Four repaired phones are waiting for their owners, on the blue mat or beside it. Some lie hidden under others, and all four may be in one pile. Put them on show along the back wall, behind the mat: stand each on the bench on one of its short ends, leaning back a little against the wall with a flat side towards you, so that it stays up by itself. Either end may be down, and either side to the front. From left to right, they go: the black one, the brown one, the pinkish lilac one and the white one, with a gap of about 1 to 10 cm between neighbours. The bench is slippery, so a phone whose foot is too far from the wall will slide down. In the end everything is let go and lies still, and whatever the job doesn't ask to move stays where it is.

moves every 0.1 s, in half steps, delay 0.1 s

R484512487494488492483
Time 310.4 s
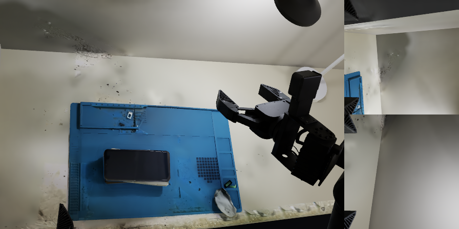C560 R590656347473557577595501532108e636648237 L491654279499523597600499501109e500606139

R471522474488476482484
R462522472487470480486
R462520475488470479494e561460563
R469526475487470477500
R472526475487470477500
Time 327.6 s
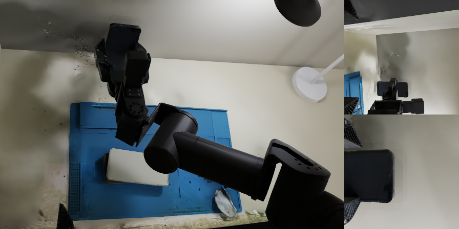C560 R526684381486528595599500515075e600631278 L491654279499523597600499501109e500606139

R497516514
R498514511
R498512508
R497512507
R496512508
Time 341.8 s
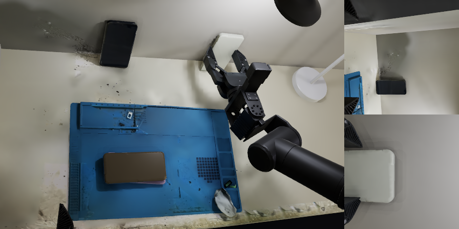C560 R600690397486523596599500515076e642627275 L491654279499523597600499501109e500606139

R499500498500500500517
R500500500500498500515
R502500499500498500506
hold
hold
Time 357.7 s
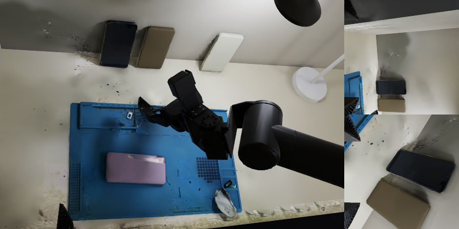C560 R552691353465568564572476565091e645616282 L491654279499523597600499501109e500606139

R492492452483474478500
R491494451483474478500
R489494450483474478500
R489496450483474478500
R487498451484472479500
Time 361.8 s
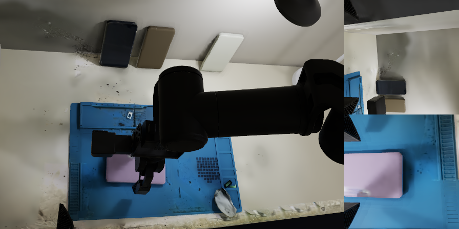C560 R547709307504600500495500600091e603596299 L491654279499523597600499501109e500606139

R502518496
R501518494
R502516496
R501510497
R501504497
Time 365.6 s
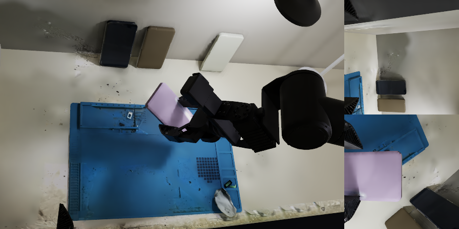C560 R561682338463582544552480583071e654595286 L491654279499523597600499501109e500606139

R526504543517526522490
R528506546519526521490e528540462
R527508544518528519490e520542465
R529510543516530521490
R525508546517528522490
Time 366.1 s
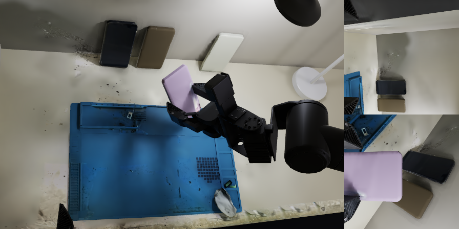C560 R566681351461564566575480563071e660603278 L491654279499523597600499501109e500606139

R526510547519528521490
R524514547518526519490
R518514546518526519490
R520512549519528521490
R516514547519528521490
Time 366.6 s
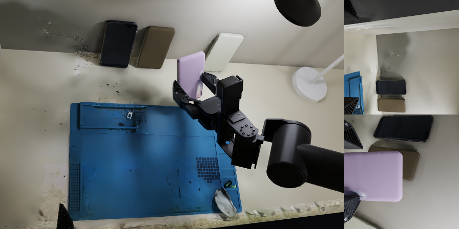C560 R572681365470543585591486539071e656614275 L491654279499523597600499501109e500606139

R516518547519526521490
R513516549519526521490
R515520552515526519490
R511520553514522517490e433558489
R508522552508512509490e445542493
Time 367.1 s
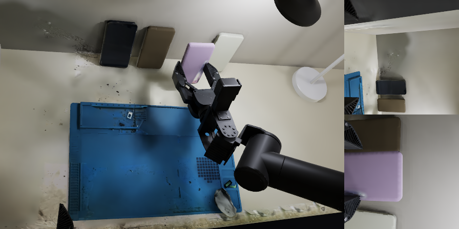C560 R575684379484524596599499517071e644626274 L491654279499523597600499501109e500606139

R508528545
R509518539
R504506524
R500506519
R498510518
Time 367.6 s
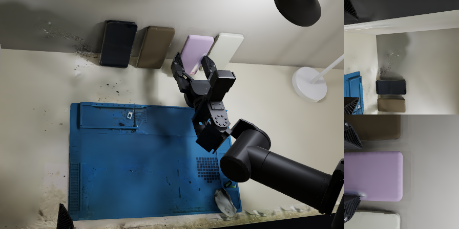C560 R576690387485524596599500515071e635631274 L491654279499523597600499501109e500606139

R499512517
R500508514
R502506513
R499506513
R499506513
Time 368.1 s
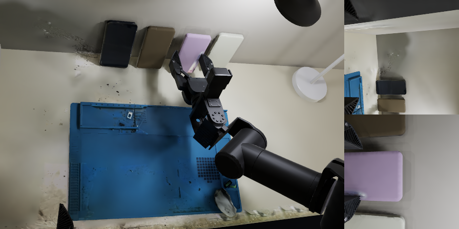C560 R576693390485524596599500515071e630633274 L491654279499523597600499501109e500606139

R499506513
R501500509
hold
hold
hold
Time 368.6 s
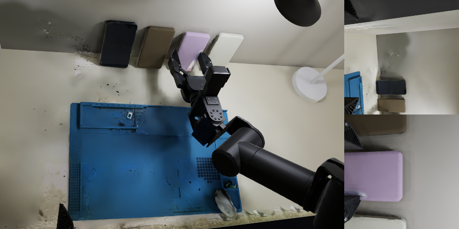C560 R576694391485524596599500515071e628633275 L491654279499523597600499501109e500606139

R501500502500500500517
R501500502500500500517
R502500499500500500515
R499500498500500500507
hold
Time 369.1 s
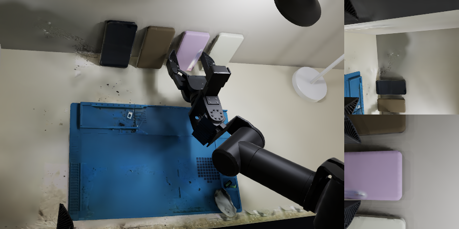C560 R576693392485523596599500515087e629633275 L491654279499523597600499501109e500606139

hold
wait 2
R505492475
R507482450
R510476438486498497500
R506472441473498496500
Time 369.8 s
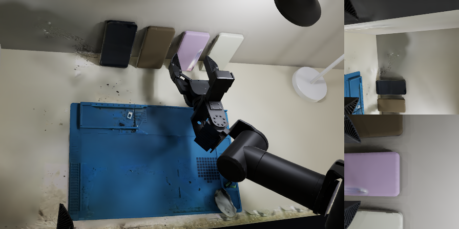C560 R577692383486528595599500514087e637630274 L491654279499523597600499501109e500606139

R504448452469498497500
R502440456469498497500
R502430460469498497500
R502428460468498495500
R499446484484498498500e524470503
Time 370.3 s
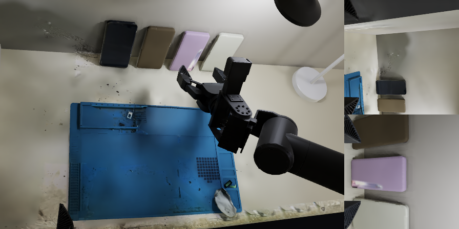C560 R579681370488558581599499515087e653617275 L491654279499523597600499501109e500606139

R498470504e508496497
hold
R499504496
hold
hold
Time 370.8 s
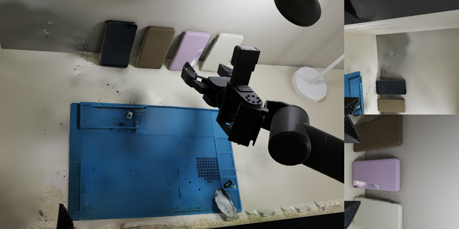C560 R579677370488557581599500515087e656614276 L491654279499523597600499501109e500606139

hold
hold
hold
hold
hold
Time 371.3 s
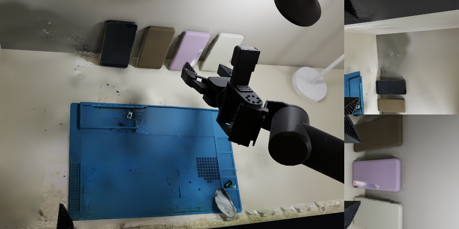C560 R579677370488558581599500515087e656614276 L491654279499523597600499501109e500606139

hold
hold
hold
hold
hold
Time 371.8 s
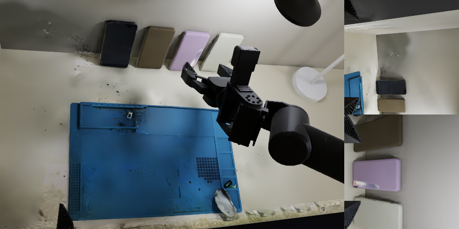C560 R579677370488558581599500515087e656614276 L491654279499523597600499501109e500606139

done
